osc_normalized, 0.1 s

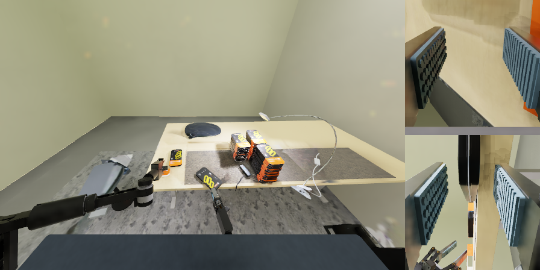R 469 -67 6, 96 27 0, 0 0 -100, 33. L 657 292 43, 78 12 -61, -61 -2 -79, 40. Base. Camera 103 0 705, 81 0 -58, 0 -100 0

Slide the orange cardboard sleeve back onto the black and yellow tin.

[0.026, 0.008, 0.002, 0.000, 0.000, 0.000, 0.44, -0.073, -0.004, -0.002, -0.003, -0.004, 0.003, 0.10, 0.000, 0.000, -0.001]
